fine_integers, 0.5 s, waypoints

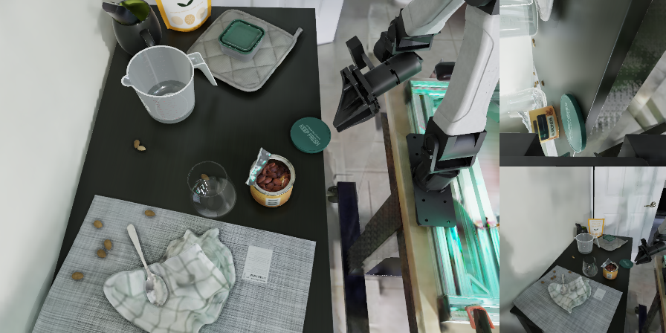R 169 -117 18, 80 38 -46, -42 -19 -89, 26. Camera 325 349 703, 4 -46 -89, -100 -8 0
16894,-11732,1825,-17924,11404,-6922,2643

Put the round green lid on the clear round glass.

18794,-11097,697,-17984,11529,-6849,2598
